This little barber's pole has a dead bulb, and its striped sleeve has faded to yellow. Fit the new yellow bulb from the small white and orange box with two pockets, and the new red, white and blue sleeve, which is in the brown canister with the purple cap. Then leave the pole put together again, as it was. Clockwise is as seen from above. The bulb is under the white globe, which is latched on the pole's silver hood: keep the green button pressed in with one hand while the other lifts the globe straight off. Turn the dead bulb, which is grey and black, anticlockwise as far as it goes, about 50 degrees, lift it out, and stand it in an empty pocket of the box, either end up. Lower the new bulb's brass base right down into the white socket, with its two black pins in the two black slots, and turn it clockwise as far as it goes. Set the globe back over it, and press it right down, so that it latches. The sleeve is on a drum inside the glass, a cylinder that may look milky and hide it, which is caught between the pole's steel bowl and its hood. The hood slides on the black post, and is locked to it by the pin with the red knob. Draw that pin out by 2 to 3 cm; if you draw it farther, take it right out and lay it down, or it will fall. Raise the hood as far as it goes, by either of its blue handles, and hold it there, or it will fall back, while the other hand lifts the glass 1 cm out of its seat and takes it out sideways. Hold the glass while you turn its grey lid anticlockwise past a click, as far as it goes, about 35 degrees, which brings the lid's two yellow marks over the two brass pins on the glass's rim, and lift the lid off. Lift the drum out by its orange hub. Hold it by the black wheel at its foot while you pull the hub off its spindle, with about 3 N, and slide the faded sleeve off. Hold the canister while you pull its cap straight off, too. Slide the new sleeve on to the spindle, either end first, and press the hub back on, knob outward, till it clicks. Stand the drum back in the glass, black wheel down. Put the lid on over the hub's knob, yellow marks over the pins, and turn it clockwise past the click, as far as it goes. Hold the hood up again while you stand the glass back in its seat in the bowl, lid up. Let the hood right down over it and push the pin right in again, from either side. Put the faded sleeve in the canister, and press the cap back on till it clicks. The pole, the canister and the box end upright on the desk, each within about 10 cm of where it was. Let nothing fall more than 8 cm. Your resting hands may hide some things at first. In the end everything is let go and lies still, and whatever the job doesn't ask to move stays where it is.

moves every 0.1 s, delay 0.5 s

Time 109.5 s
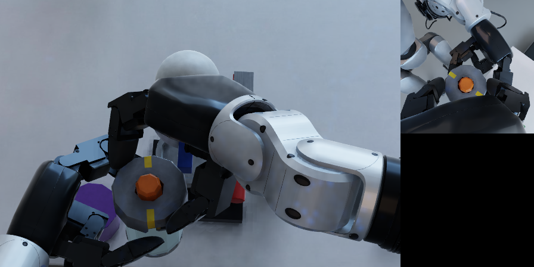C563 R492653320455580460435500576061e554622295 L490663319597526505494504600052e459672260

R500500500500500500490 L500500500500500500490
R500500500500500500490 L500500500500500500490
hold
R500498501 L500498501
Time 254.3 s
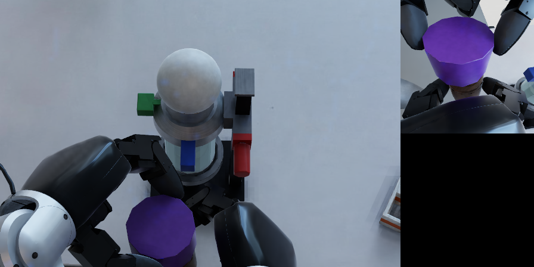C563 R497679314423562515519500598047e546666273 L493658313570569480524503597056e452663277

L500502500
L500506500
L500507500
L501508500
L501508500
L501508500
L501508500
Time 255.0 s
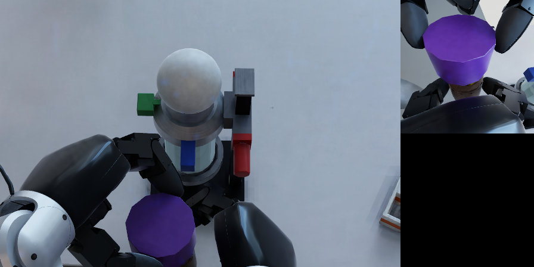C563 R497679314423562515519500598047e546666273 L493659313570569481524502597056e452664276

L501510500
L501509499
L501509499
L500511499
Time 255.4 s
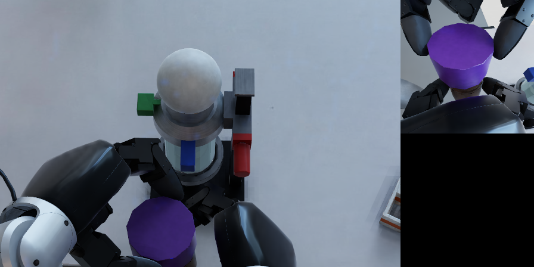C563 R497679314423562515519500598047e546666273 L493661313570569481524502597056e452665274

L500511499
L501509499
L501510498
L501510498
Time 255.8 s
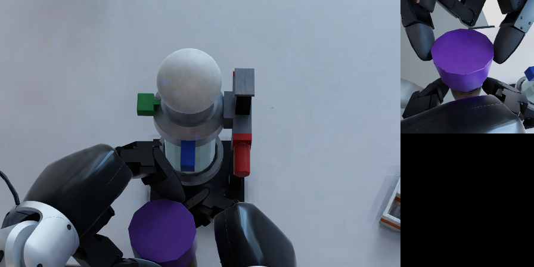C563 R497679314423562515519501598047e546666273 L494662314570569482524500597056e453666272

L501510498
L501512498
L501511498
L500509498
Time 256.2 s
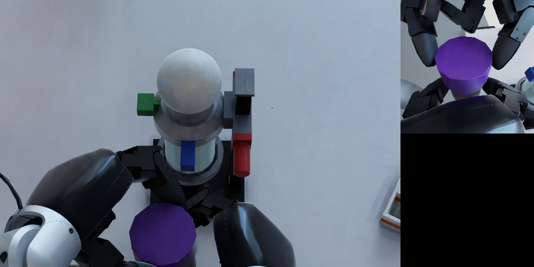C563 R497679314423562515519501598047e546666273 L493665314570569482523501597056e453667270

R499498500 L500500500500500500490
R498498500
R498498500
L500502499
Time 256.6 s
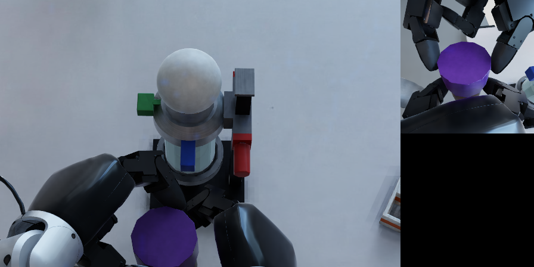C563 R498679313424563514519501598047e546666273 L494667314570569482524500597056e453668268

L500503498
L500503499
L500502499
L500502499
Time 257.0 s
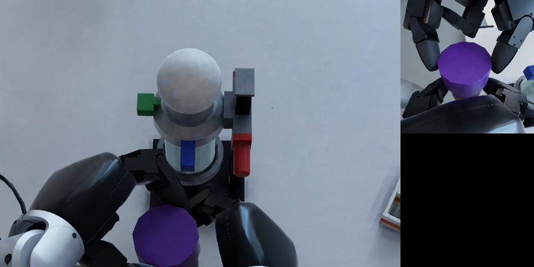C563 R498679314423562515520500598047e546666273 L494667314571569483524499597056e454668268

L500502499
L500502499
L500502499
L500502499
L500502499
L500502499
L500502499
L500502499500500500514
L500502499500500500511
L500501499499501500527
R502502500 L500500500499501500524
R505506501499501497490 L494490501500501500520
R505505501499501497490e506496504 L488480503501500500513
R505508499499502498490e508497501 L483473504501500499509
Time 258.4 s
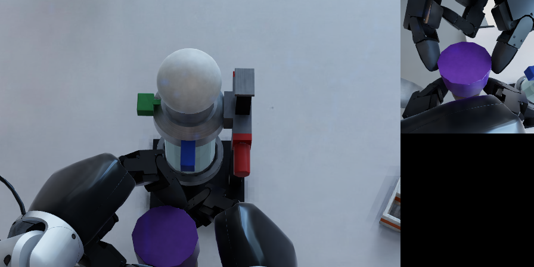C563 R497678314422561515519500598047e546666273 L494667314571569483524499597057e453668268

R505510497499503499490 L484472503500500498507
R513521497499508500490 L489482501500500498505
R522532497500512501490 L495490500500499499505
R535530514501518501490 L499496500
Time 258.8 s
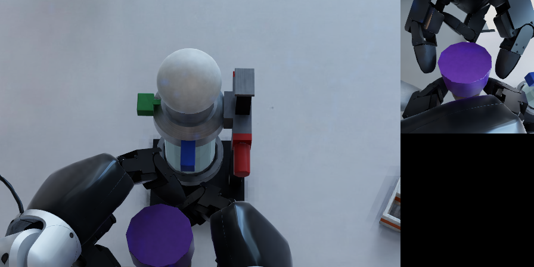C563 R496678314422560516519499598047e546666273 L492665314569570482525500597075e452667270

R542521529503521502490 L499497501
R546512543503522501490 L500498501
R550509547502522501490 L500498501
R550506549501522501490 L500498501
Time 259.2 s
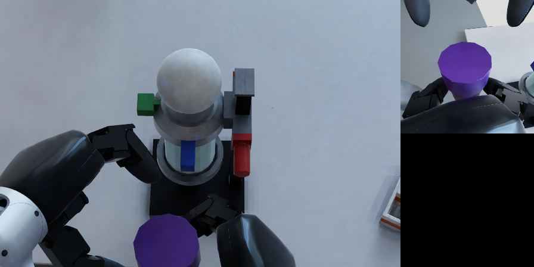C563 R500685312423561519526502596047e549667270 L488659315570569481525501597077e449664274

R551505550501522501490
R548508546501521501490
R545511542501519501490 Le505503498
R531518526501512500490 Le505503498
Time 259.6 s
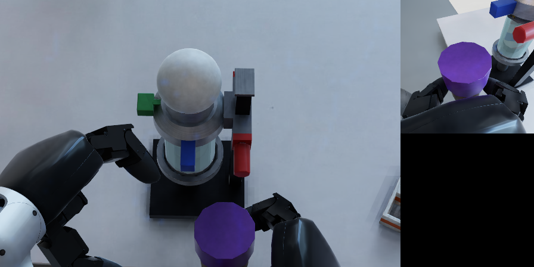C563 R514691323429559538548502588047e554666267 L488658315570569482525501597078e449664274

R518523513501506499490
R508516504 L498502501
R505507503
R503500503
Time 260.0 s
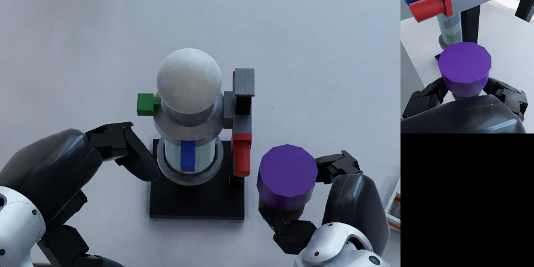C563 R530694338439558554568503573047e554664272 L488658315570569482525500597078e449664274

R502499502
R502498502
R503497503
R502497502
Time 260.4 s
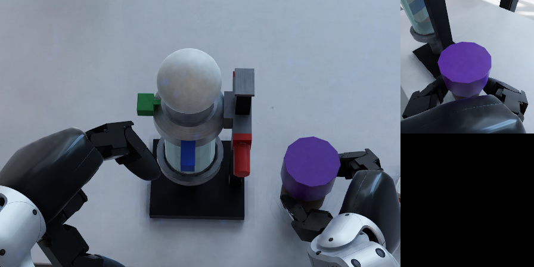C563 R534700341442558557572503570047e552664274 L488658315570569482524500597078e450665274

R502498502
R502500501
hold
hold
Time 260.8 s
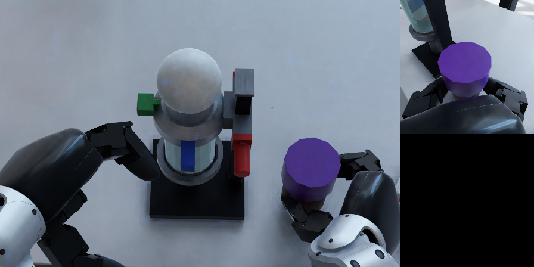C563 R534700341442558557572503570047e552664274 L488658315570569482525500597078e450665274

hold
hold
R500504500
R500509499501500500490
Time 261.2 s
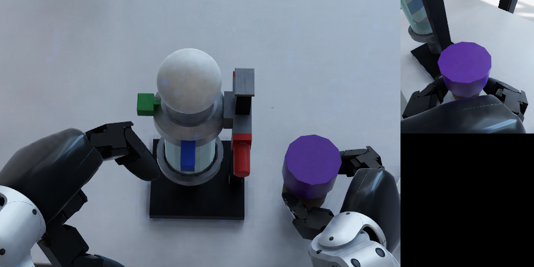C563 R534700341442558558572502570047e552664274 L488658315570569482524500597078e450665274

R500510499
R498509499
R498507498
R498505498
R498503499
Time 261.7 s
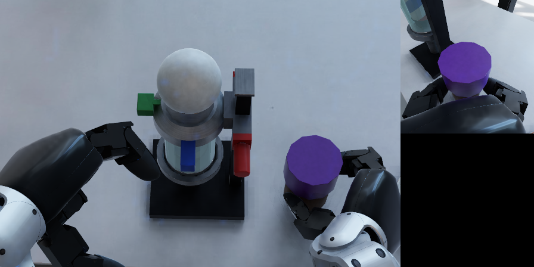C563 R535701341443558558572501569047e552664274 L488658315570569482524500597078e450665274

R498502499
R497502498
R497501498
R498501499
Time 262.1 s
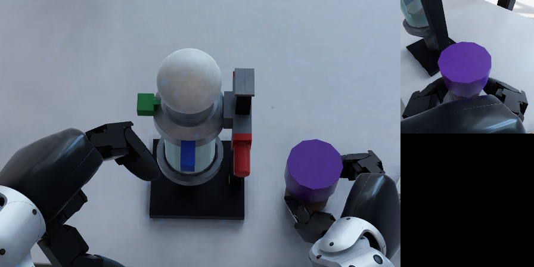C563 R535703341443557559572500569047e551664274 L488658315570569482524500597078e450665274

R498501499
hold
hold
hold
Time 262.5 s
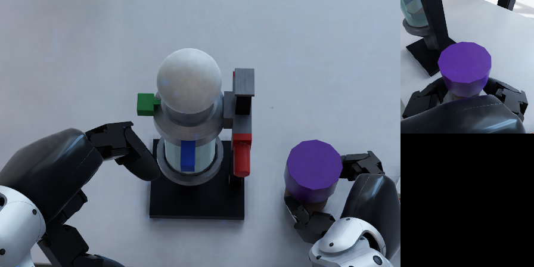C563 R535703341443557559572500569047e551664274 L488658315570569482524500597078e450665274

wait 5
R500501499500500500505
hold
R500501499500500500514
R500501499500500500514
R501500499500500500525
R502498500500500500523
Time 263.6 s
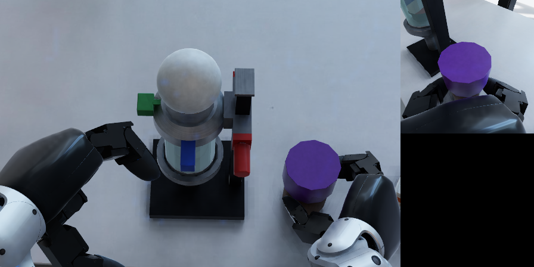C563 R534703341443557559572501570047e551664274 L488658315570569482524500597078e450665274

R507490496501500500519
R513482491501501500513
R518469483501501501509
R517459477501500501507
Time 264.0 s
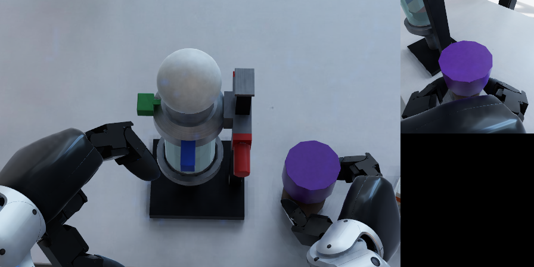C563 R534704341442557558572501570054e552664273 L488658315570569482524500597078e450665274

R513453473501500501506
R508451472501500502506
R506458477501500502505
R506467481501501501505
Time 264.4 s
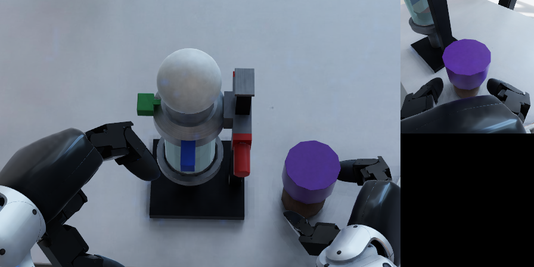C563 R538700337443558558572501570066e556664269 L488658315570569482524500597078e450665274

R505481490501501500505
R505491496501501499505
R504497500500501499505
R504499500500501499505
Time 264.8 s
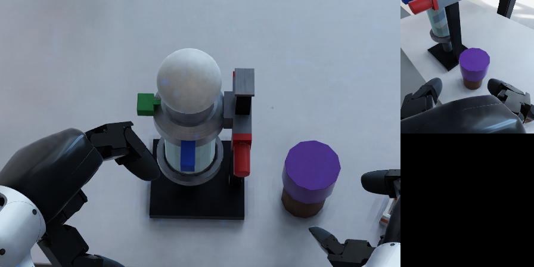C563 R541685327442557558571502570067e563663263 L488658315570569482524500597078e450665274

R504499500500501500505
R503498501501501500505
R503498501501501500505
R502499500500501500505
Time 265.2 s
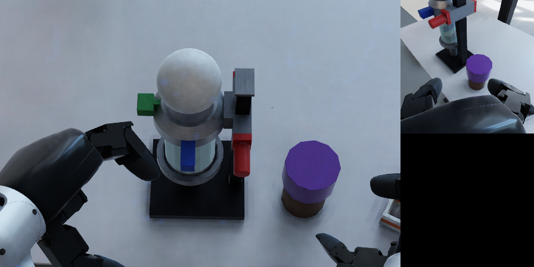C563 R541681324441557558571501570068e564663261 L488658315570569482524500597078e450665274

R501500500500500500505
hold
hold
hold
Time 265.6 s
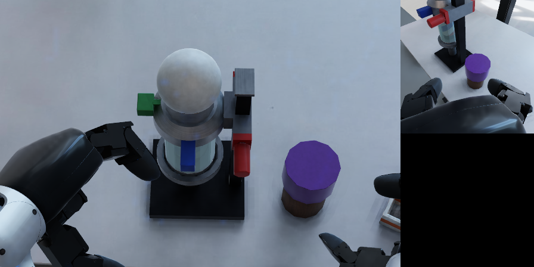C563 R542680325442557559572501570068e565662261 L488658315570569482524500597078e450665274

hold
hold
hold
hold
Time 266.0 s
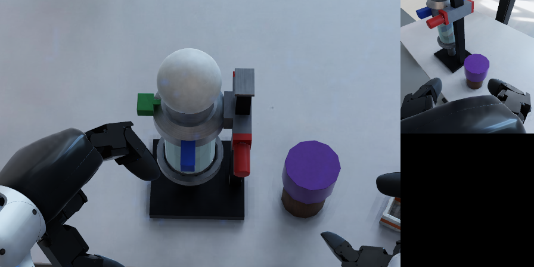C563 R542680325442556559572501570068e565662261 L488658315570569482524500597078e450665274

hold
hold
hold
hold
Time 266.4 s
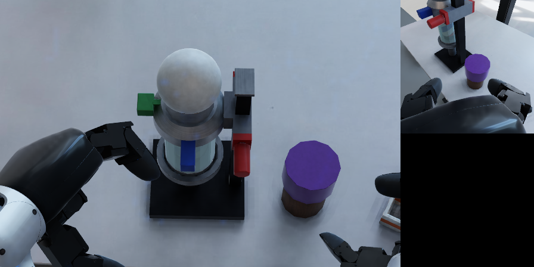C563 R542680325442556559571501570068e565662261 L488658315570569482524500597078e450665274

hold
hold
hold
hold
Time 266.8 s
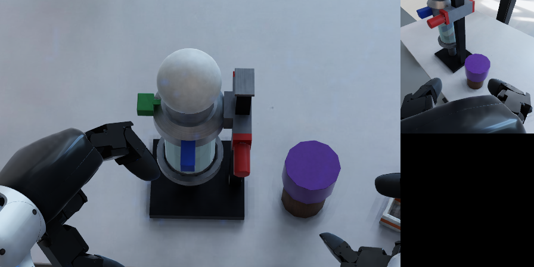C563 R542680325442557558571501570068e565662261 L488658315570569482524500597078e450665274

done
